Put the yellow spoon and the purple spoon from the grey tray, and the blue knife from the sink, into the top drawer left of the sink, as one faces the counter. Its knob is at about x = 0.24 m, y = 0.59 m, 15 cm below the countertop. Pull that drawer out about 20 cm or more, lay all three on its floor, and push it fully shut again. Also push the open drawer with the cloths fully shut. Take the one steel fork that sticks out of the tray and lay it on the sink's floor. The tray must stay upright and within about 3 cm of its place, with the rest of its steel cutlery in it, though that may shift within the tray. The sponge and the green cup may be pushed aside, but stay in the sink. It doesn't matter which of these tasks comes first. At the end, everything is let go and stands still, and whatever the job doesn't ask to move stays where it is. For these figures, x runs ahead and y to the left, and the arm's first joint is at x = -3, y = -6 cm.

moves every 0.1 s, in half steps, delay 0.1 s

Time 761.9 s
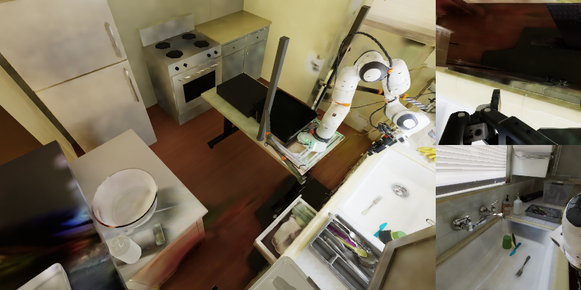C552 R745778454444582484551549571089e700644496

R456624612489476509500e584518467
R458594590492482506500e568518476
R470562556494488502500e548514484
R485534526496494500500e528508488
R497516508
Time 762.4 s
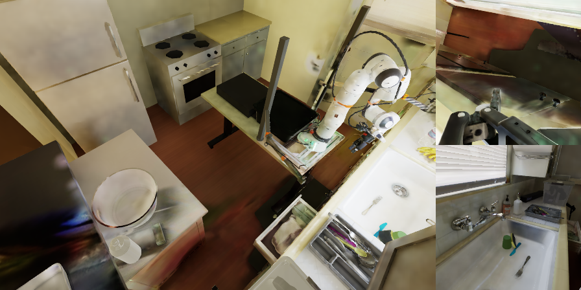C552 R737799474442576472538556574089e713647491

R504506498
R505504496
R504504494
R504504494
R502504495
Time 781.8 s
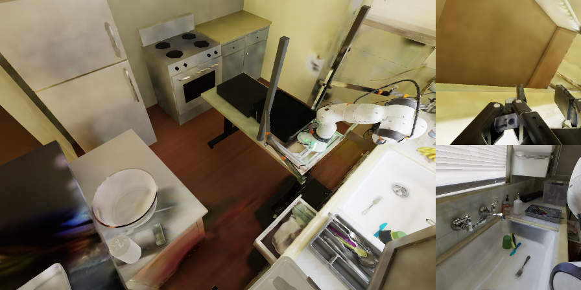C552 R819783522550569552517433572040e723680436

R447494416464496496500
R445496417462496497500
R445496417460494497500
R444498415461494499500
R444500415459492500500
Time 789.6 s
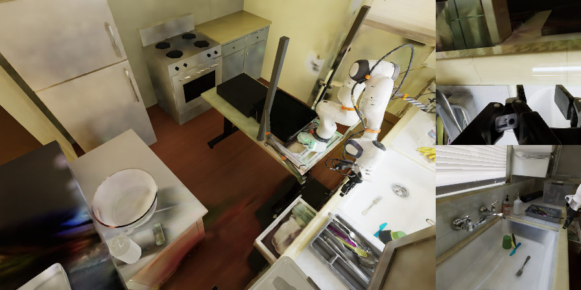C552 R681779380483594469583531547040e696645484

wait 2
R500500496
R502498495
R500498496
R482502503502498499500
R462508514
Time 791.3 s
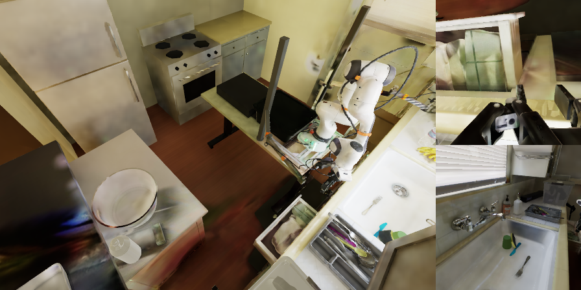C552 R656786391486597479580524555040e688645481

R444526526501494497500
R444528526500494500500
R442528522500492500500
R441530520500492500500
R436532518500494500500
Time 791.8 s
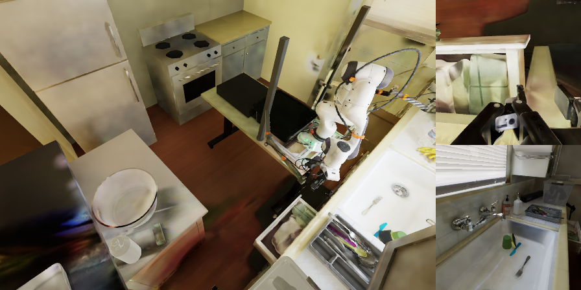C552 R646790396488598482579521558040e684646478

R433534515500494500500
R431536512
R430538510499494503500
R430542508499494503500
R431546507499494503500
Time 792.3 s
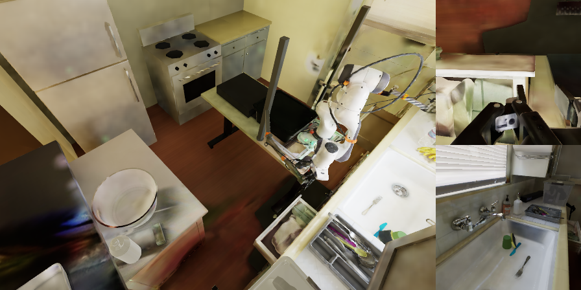C552 R634797401489598485577518562040e677648472

R434550504
R435554501
R443560498495498504500
R446564495495498504500
R456570488493496505500
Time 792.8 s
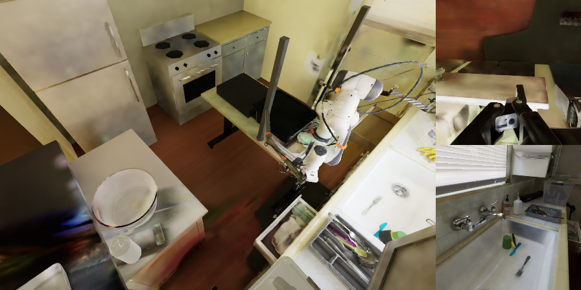C552 R624807404489598486576518563040e668654464

R463572483493496505500
R476574473491496504500
R483574466488496503500
R501564452484496498500
R512552441480494493500
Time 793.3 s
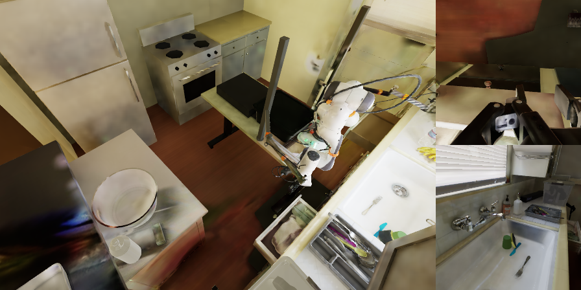C552 R621819402488598484575520563040e660662455

R526532428476494489500
R531514424471496484500
R536502422471496482500
R538494421470498480500
R540490420469498478500
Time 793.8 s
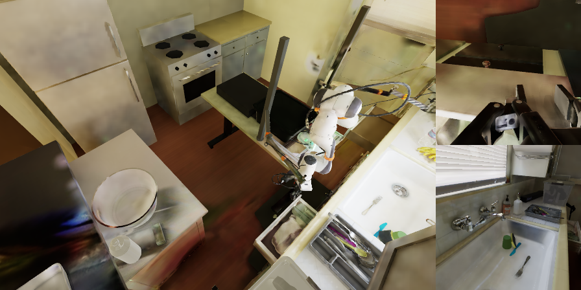C552 R626826393497596474573520565040e648670454

R549486410466496477500
R554486401466496477500
R557484398466496477500
R558482395466498477500
R558480395466498475500
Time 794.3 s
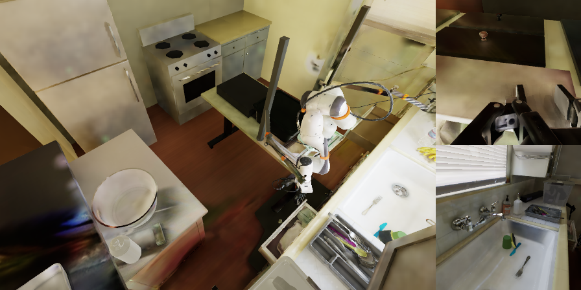C552 R634827384510592463573518566040e635677461

R555480399466498477500
R549478405468500481500
R536478420474500485500
R531476430478502490500
R527474436481500491500
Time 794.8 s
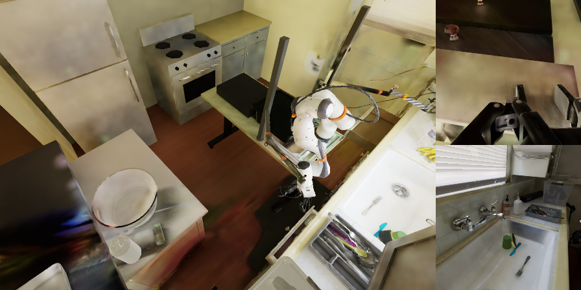C552 R642828373521586454574517565040e626686464

R521474448482502494500
R522472449485502495500
R519472453486502497500
R518472455486502497500
R518472455487502499500
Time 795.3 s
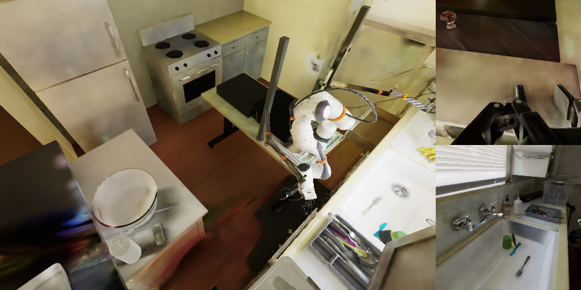C552 R645828369523584451574517565040e625690463

R519472453487502499500
R523472451488502498500
R523472451488502498500
R520472455488502498500
R515472459488502498500
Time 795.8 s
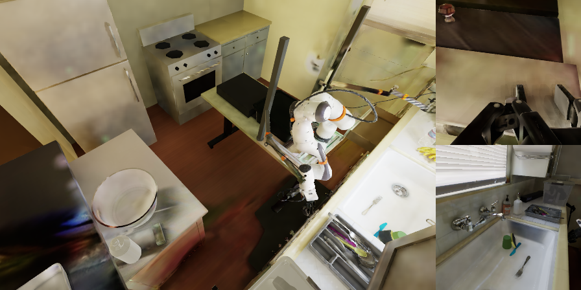C552 R647828366524584451574517565040e625691461

R511472465488504498500
R509472466488504498500
R510472467489504500500
R508472468491504499500
R510474472491502499500
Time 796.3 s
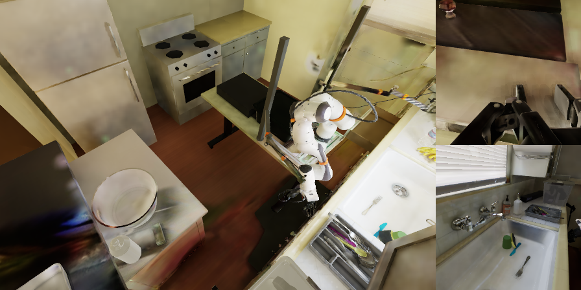C552 R647827365524583449574518564040e625691461

R509480479493500499500
R500500500500500500500
hold
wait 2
R488476514508504503500
R476454525517508508500
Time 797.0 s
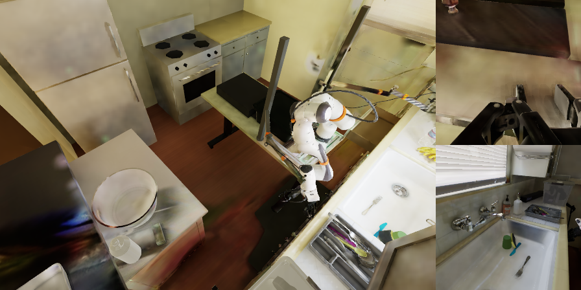C552 R647827364523582448575519564040e627689460

R461412542529514516500
R453378563541518524500
R462348575546516531500
R473378574540512527500
R481372579538512529500
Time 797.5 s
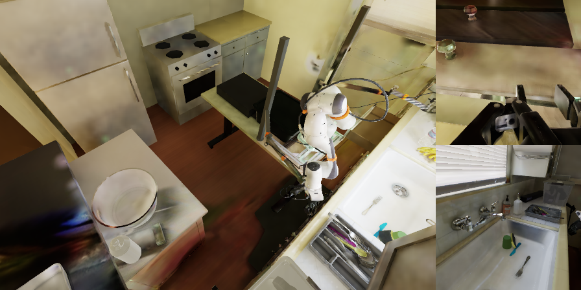C552 R643811363514589456578518560040e639673461

R495374571537510532500
R508364560538510534500
R520356531537508530500
R528354510538506527500
R524372485537504517500
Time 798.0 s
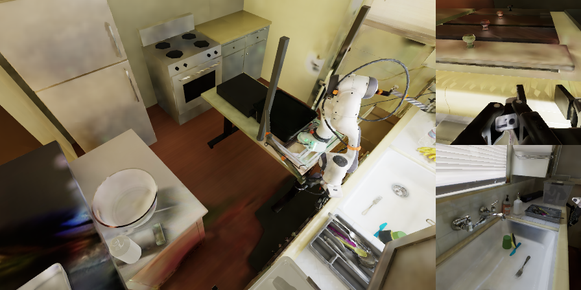C552 R646787364497596473576520562040e666653466

R516394465537506506500
R504430464533506495500
R495462467528506488500
R492486475522506486500
R491504489518504486500
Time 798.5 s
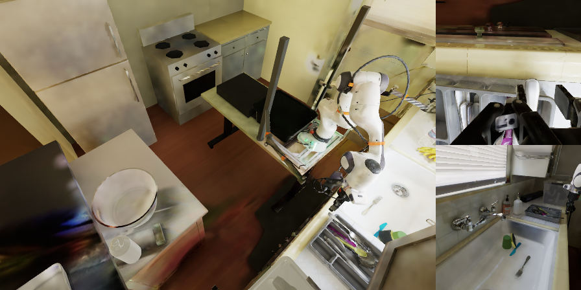C552 R652766354492599489575514565040e675651466

R492508492517504489500
R493508499517504489500
R493502499516502491500
R491500499515502494500
R491500499515502494500
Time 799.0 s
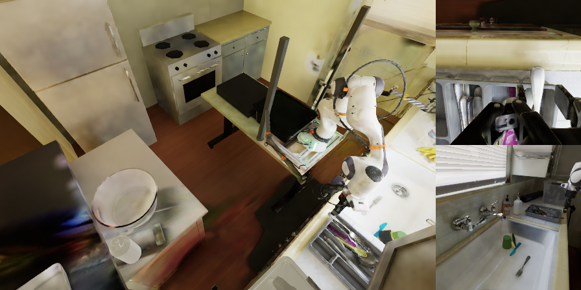C552 R653766349498600493576506565040e670654462

R490500502515502494500
R488500503515502494500
R484502509514504496500
R484504513512504497500
R484506518511502500500
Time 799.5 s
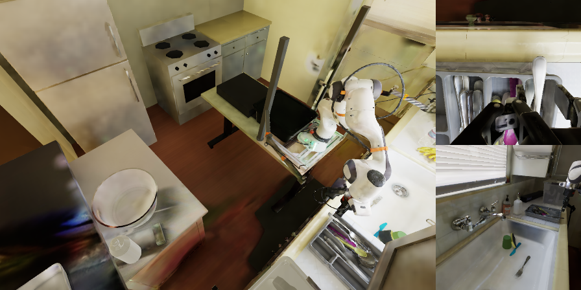C552 R654765346501600496576502565040e667656459

R483506522511502500500
R482506523509502501500
R482504523509502501500
R483504520507502501500
R488502514
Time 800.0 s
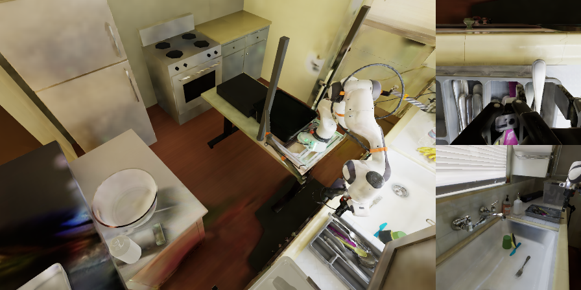C552 R653766348501600498576500564040e667656459

R494500507
hold
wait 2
R502520506
R503540512500496500500
R503542512
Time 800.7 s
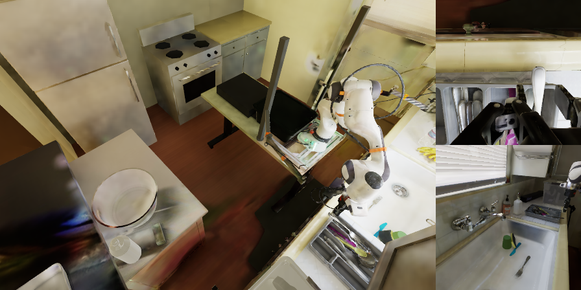C552 R652766349500600500577499564040e666657459

R505550513
R506550508
R504550505
R504542505
R505538502
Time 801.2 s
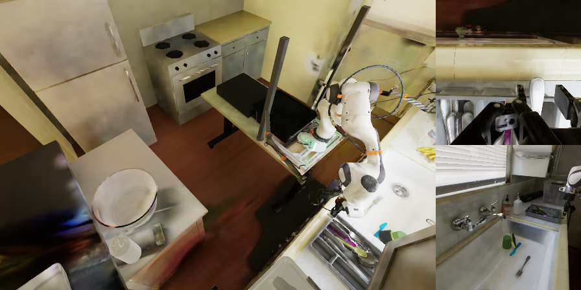C552 R652775351501600503575497566040e664658457

R504532500
R504528498494500500500
R504528498494500500500
R504528498494500500500
R504528498494502500500
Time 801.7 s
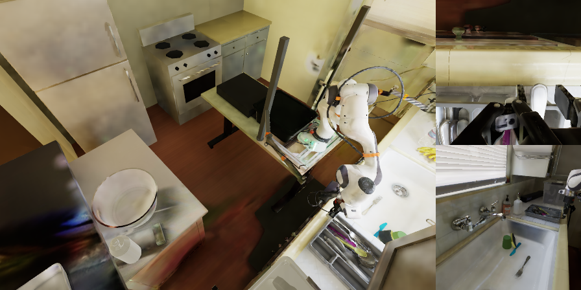C552 R652779352501600503575497567040e663659456

R504522498494502500500
R504516498494502500500
R503512497494502500500
R503508497494502500500
R503508497494502500500
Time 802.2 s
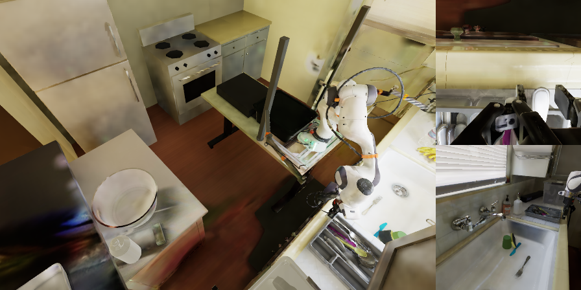C552 R652780352501600503575497566040e662660455

R504506498
R503504501
hold
hold
R497496503
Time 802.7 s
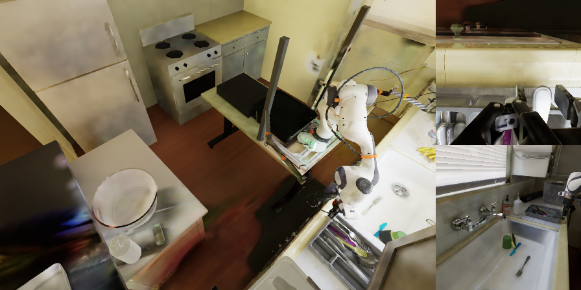C552 R653782351501600500575499566040e662660455

R497496503
R497496503
R499496503
R499496503
hold
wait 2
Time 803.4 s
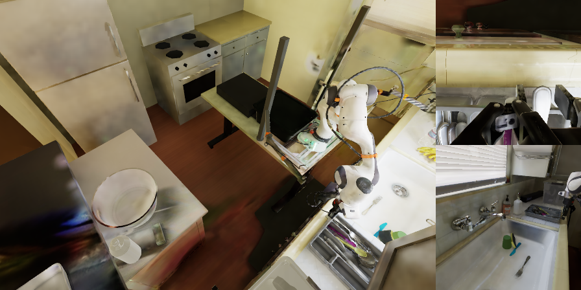C552 R652781351501600500575499566040e663660455

hold
hold
R500500500500500500461
R500500500500500500461
R500500500500500500463
R500500500500500500473
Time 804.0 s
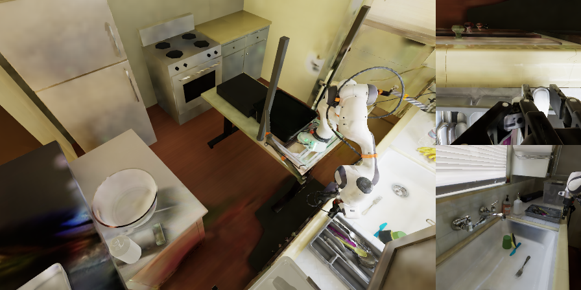C552 R652781352501600500575499566024e663660456

R500500500500500500479
R500500500500500500479
R500500500500500500479
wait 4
R500470500
R500440500
R518410501499490498490
R539388505500478496490
R562408508501466493490
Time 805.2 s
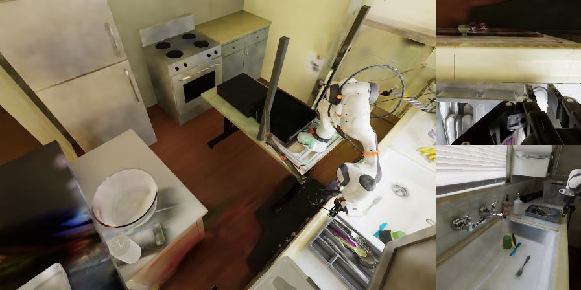C552 R653775351499600499574501567022e665658458

R575438512501458493490
R582472515503456492490
R582496520502456490490
R581506522504458490490
R579508519502458490490
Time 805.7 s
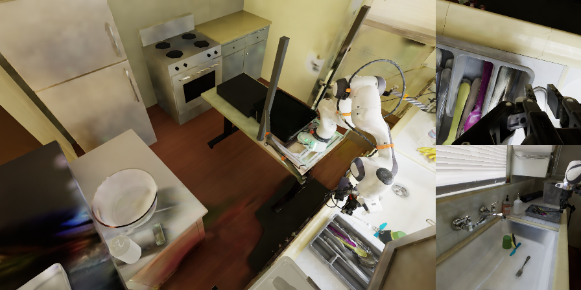C552 R666766351500600498556501583022e672653462

R578510515501460491490
R580510514501462491490
R579512512498464490490
R580514510498466490490
R579516508498468490490
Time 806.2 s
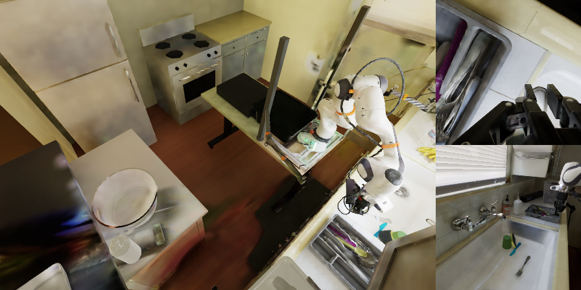C552 R679769355503600501536498593022e674653462

R581518507499468492490
R583520506498468490490
R585522505498468490490
R584524504498468490490
R583526502500468489490
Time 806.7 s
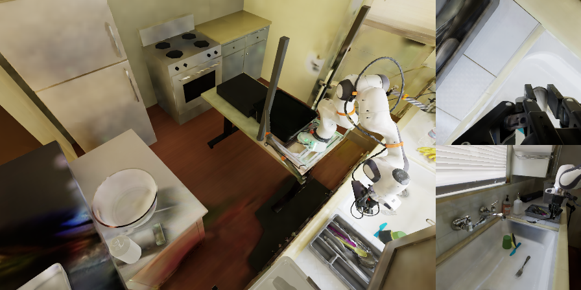C552 R692773358504600502519497598022e676653461

R582528500500470489490
R582530498498470490490
R582532498498470490490
R582534500498470490490
R584534499500470489490
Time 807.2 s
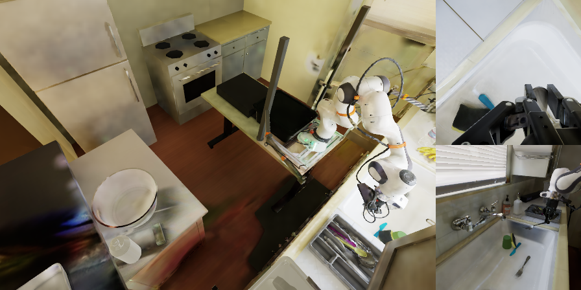C552 R705778360506600503502497600022e676654458

R584534499500470489490
R584536497500470489490
R582536498500470489490
R582538498500472489490
R581538496500472489490
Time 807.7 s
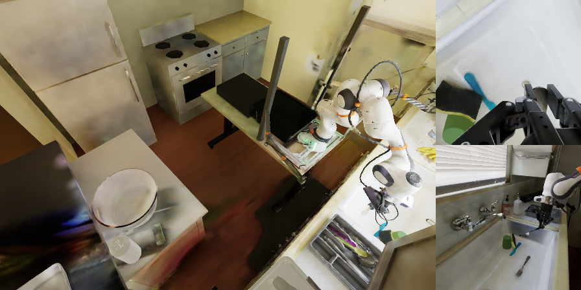C552 R719785363507600505486496599022e675657453

R579540497500474489490
R578542495500474489490
R576544494500474489490
R575546492500474489490
R575548488501476491490
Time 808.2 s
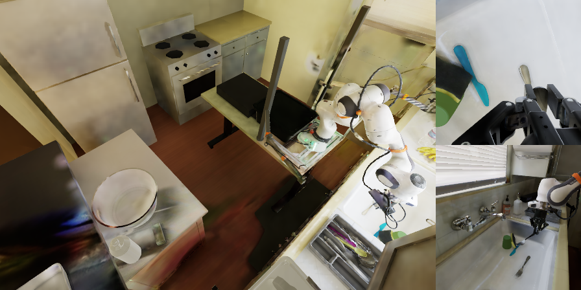C552 R731792366509599507472496596022e676661447

R574548486501476491490
R576550485501476491490
R576552485498478490490
R574556486498478490490
R573558487501480491490
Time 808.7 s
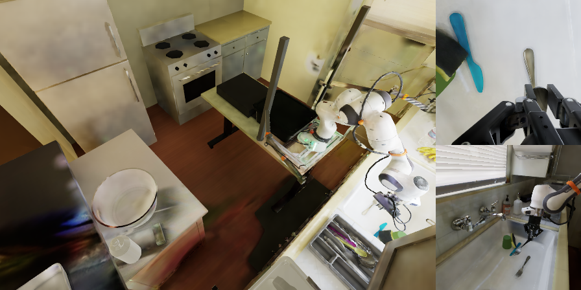C552 R743800369510599508459497591022e678667440

R570560486501482491490
R570562486501482491490
R567566485500484494490
R565570485500484494490
R563572484500486494490
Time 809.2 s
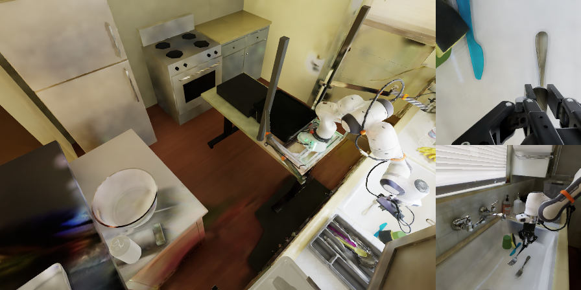C552 R753810371511599509449498586022e681674432

R561574485500488494490
R554578484500490494490
R548578484500492496490
R538562482
R531556480
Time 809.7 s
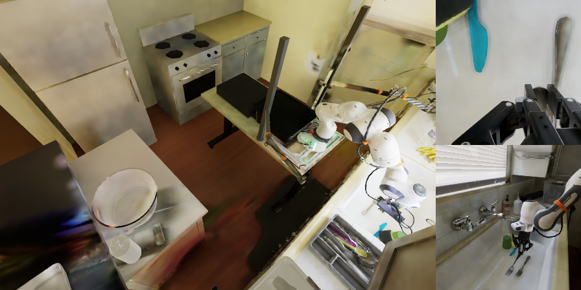C552 R761823372511599510442498582022e685683426

R526550478
R521546478
R519544479
R520534481
R518530481
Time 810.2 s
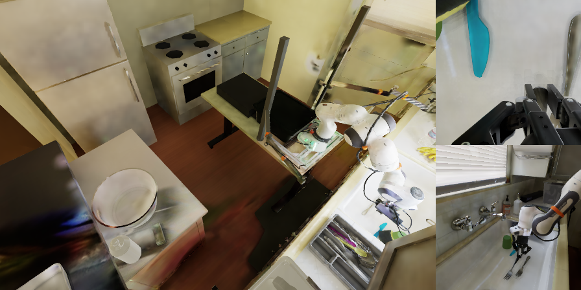C552 R762829372511599511442498581022e687688423

R518530481
R516532482
R516534482
R517532484
R517528484
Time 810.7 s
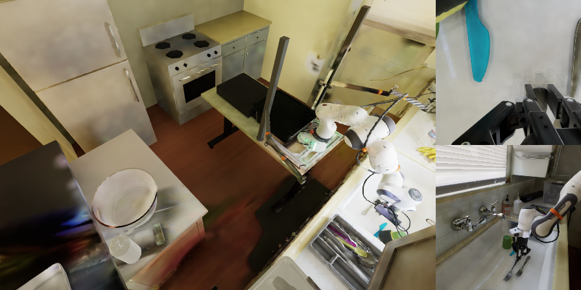C552 R762832371512599511442498581022e688690422

R517522484
R515518483
R515514483
R515514483
R513514486
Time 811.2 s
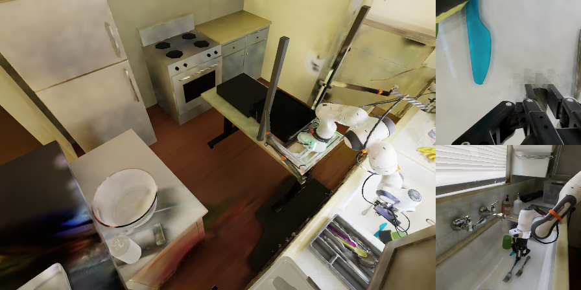C552 R763833371512599510442498582022e688692421

R509512492
R507506495
hold
hold
R498496501
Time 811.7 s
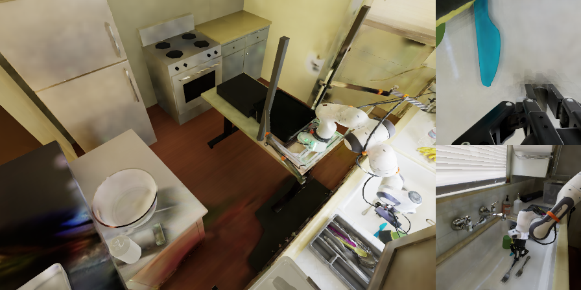C552 R765835369513599510443499582022e689694420

R496496502
R497496503
R497496503
R497496503
R497496503
R497496503
R497496503
R497496503500500500514
R497496503500500500514
R497496503500500500514
R497496503500500500507
